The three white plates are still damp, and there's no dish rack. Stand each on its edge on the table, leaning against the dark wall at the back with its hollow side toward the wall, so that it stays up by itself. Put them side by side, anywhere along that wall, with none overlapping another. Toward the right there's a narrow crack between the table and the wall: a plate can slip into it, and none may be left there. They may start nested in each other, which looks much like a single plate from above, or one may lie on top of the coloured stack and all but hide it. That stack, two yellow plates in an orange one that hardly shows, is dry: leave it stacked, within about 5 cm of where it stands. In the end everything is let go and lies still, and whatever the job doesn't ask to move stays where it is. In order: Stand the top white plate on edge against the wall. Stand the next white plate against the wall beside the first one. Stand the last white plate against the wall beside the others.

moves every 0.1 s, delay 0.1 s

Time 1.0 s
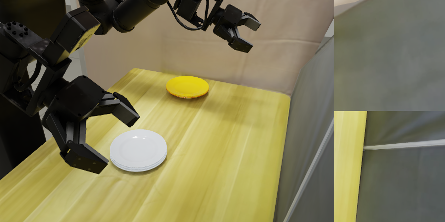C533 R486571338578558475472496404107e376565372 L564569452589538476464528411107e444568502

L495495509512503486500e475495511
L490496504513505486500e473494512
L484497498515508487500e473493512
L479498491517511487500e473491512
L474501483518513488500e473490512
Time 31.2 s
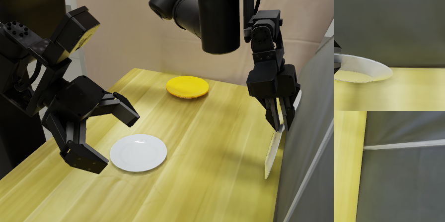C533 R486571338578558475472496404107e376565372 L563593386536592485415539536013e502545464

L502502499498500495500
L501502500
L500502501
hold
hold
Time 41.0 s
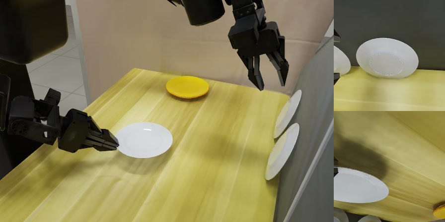C533 R467615397578557525555418518003e347546373 L557577402540591485415542532039e507541482

hold
L498500498e498502499
L495498495497501500500e493510500
L492496493494503499500e484520503
L490495496492504498500e476529506
L492496504492502497500e468534509
L496497518493499497500e462536512
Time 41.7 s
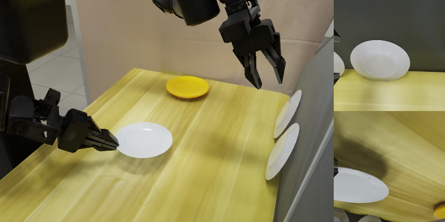C533 R467615397578557525555418518003e347546373 L555574401543587476419549532039e499549485

L501500533495496496500e457534515
L505503547498493495500e455531517
L506507555502491495500e455526517
L504509556504491497500e460519515
L502509548504492498500e468513512
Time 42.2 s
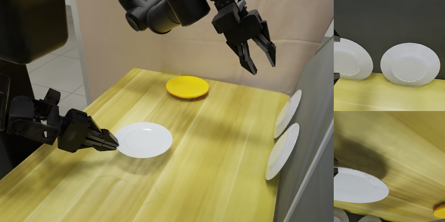C533 R467615397578557525555418518003e347546373 L557575423554582481421557523039e481562491

L501506532503495499500e480507508
L500503513e491503503
L500500503
hold
hold
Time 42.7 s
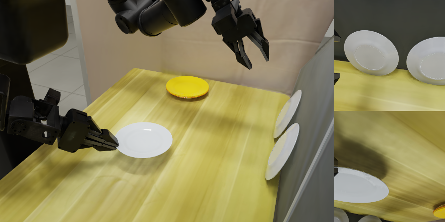C533 R467615397578557525555418518003e348547374 L557576431555582485421557521039e474565494

hold
R506500494500505500498
R513500488500509500498
R520500483500513500498
R524501478500515500498
R528500476500516500498e515514509
R529500476500516500498e518516504
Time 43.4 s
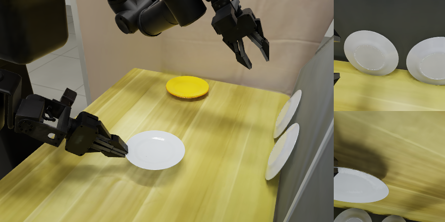C533 R476615387581558507558419505003e352551381 L557576431555582485421557521039e474565494

R524498484500512499498
R525499484500512499498
R528501480500513499498e524517503
R526500482500512499498e523517494
R527503484500510499498
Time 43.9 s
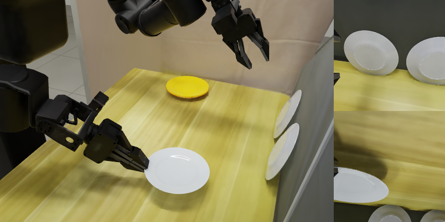C533 R488615377581558487557418491003e362558384 L557576431555582485421557521039e474565494

R529505483500511500498
R527504483500510500498
R528505483500509499498e530515490
R529509480499509499498e533516484
R526505487499505499498
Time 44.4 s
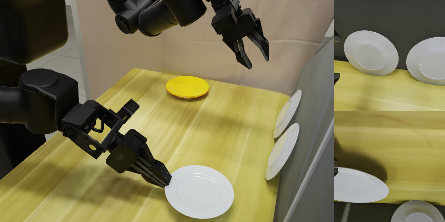C533 R501619367577558473555419481003e375565384 L557576431555582485421557521039e474565494

R524505490500504499498
R525508487500505500498
R523507487500504500498e528508484
R520505490500503499498e524506477
R517502494498500499516
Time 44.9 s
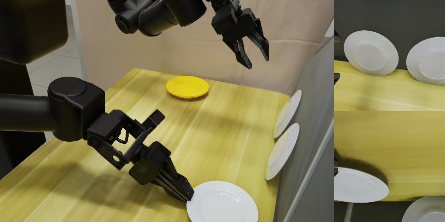C533 R511623362575558468553419477003e387569380 L557576431555582485421557521039e474565494

R515499497499499500516
R516499495500500500513
R519499493e521502480
R517498494e520501476
R515496496
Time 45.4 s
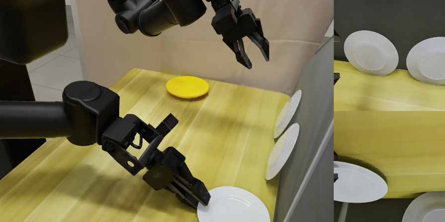C533 R518623359575558468553419477018e395570373 L557576431555582485421557521039e474565494

R511494500
R508490498
R507486498500500500482e507499484
R507483497499500499482e508498481
R507483498498499498490
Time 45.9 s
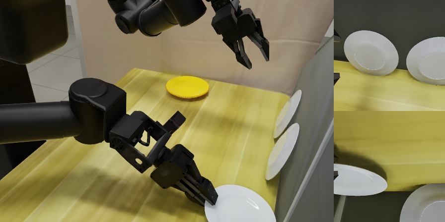C533 R521619358574559468554419477004e399570367 L557576431555582485421557521039e474565494

R505488500
R500488501500500502500
R497487501501500504500e503498487
R498491501e502498488
R501495501
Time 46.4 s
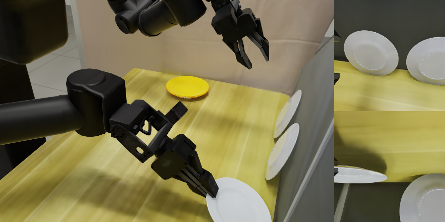C533 R521614358573561469556421477003e400569363 L557576431555582485421557521039e474565494

R501498502
hold
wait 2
R501494500502500504498
R501488500504500509498
R504480498505500512498
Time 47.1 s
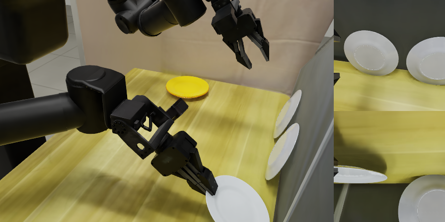C533 R521611359566569472564428473003e404568360 L557576431555582485421557521039e474565494

R506479497506500514498
R508478496506500515498
R509479495506500515498e536490481
R511481495506500514498e538488481
R512482494506500514498
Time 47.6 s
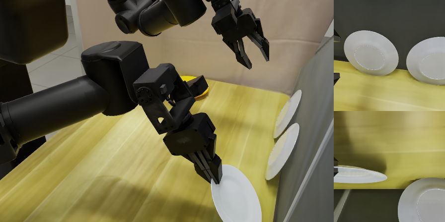C533 R523604358546587481580450466003e417565354 L557576431555582485421557521039e474565494

R512483494506500515498
R514483494506500515498
R516484493506500515498
R516486492506501515498e542473488
R517489491506501515498e542469487
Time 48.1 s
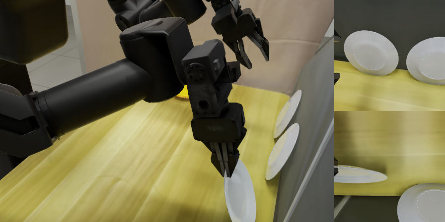C533 R528597356515599494591484461003e437555350 L557576431555582485421557521039e474565494

R518491489505500516498
R514495492504500512498
R510498496503500507498
R504502498502500504498e511486493
R502502499e506488489
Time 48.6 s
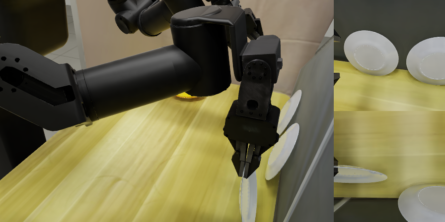C533 R534596354500600501592500461003e449546347 L557576431555582485421557521039e474565494

R499502497499500501514
R499502498499500500507
R499502499500500500505
hold
hold
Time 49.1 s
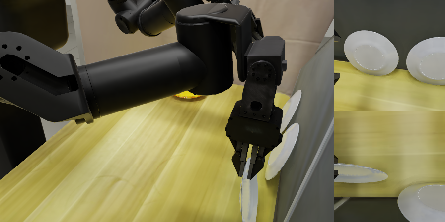C533 R534596354500600500592500461009e450544345 L557576431555582485421557521039e474565494

hold
R503499498499500499500
R506497497498500497500
R512496495497500493505
R516494494496500490505e500493490
R516495493495501489500e498494489
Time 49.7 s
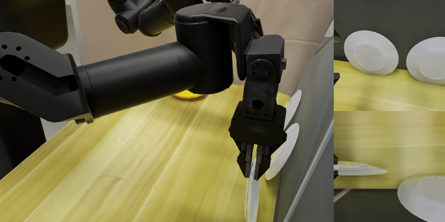C533 R539595351511599496591488461013e450544345 L557576431555582485421557521039e474565494

R517494490493500488500
R516496494494499487500
R512498495495500487500
R509500496496500488500
R507500497496500489500
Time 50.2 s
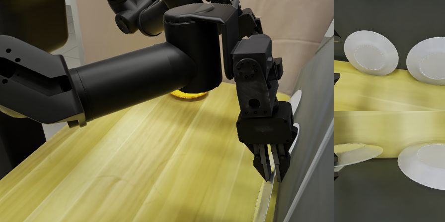C533 R546593348534593486586464464013e447545343 L557576431555582485421557521039e474565494

R504501498497500492500
R503501499498500495500
R502500499
hold
Re501497496
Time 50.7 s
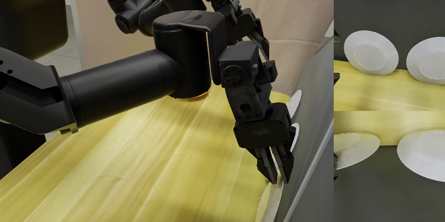C533 R547594348539591484584458465013e444547342 L557576431555582485421557521039e474565494

Re501497496
R501495499
R501492500
R501488500
R500486499
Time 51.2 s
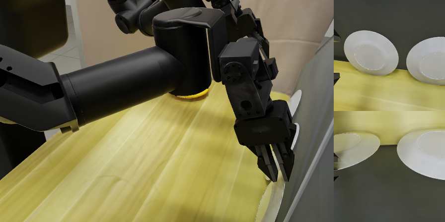C533 R547591348539591484584458465013e444546341 L557576431555582485421557521039e474565494

R495483502
R489482504
R485479507500500500527
R482477508500500500527
R482475509500499499518
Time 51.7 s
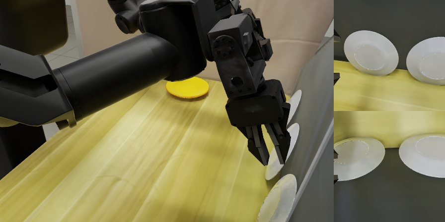C533 R541581350539591483583458464035e443545338 L557576431555582485421557521039e474565494

R482476509500499499505
R489486505
R497496503e501494495
hold
hold
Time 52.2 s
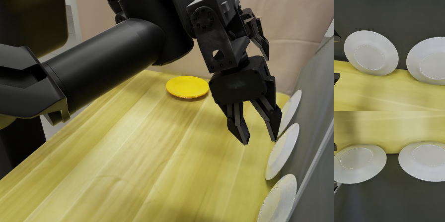C533 R537575352540590483583457465040e442543334 L557576431555582485421557521039e474565494

hold
hold
hold
hold
hold
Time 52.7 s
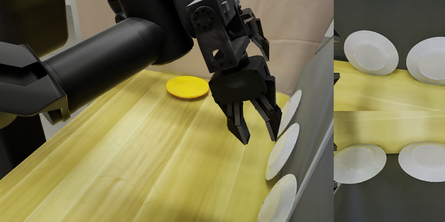C533 R537575352540590484583457465040e442543334 L557576431555582485421557521039e474565494

hold
hold
hold
hold
hold
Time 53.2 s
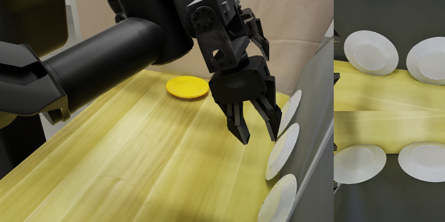C533 R537575352540590484583457465040e442543334 L557576431555582485421557521039e474565494

hold
hold
hold
hold
hold
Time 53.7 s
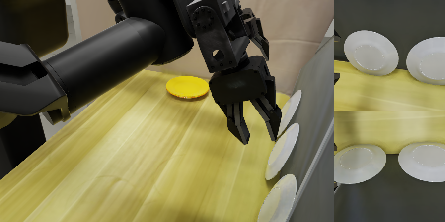C533 R537575352540590484583457465040e442543334 L557576431555582485421557521039e474565494

done
